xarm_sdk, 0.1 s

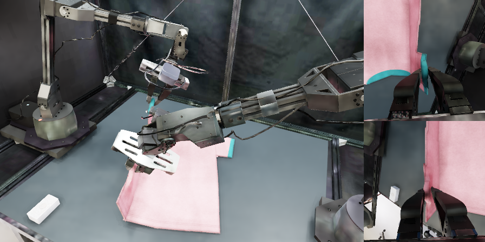R -104 76 119, 19 54 -82, 31 -82 -47, 11. L 116 146 178, -38 26 -89, -41 82 41, 11. Camera -472 -222 588, 74 34 -57, 43 -90 2
right.set_servo_cartesian([-104.3, 76.3, 119.2, -150.0, -18.9, 10.2])
right.set_gripper_position(179)
left.set_servo_cartesian([115.7, 146.1, 178.4, 155.2, -11.7, -148.0])
left.set_gripper_position(181)

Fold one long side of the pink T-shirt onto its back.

right.set_servo_cartesian([-102.6, 68.9, 126.2, -148.2, -19.0, 10.2])
right.set_gripper_position(0)
left.set_servo_cartesian([117.3, 129.0, 178.5, 154.8, -11.6, -149.0])
left.set_gripper_position(0)
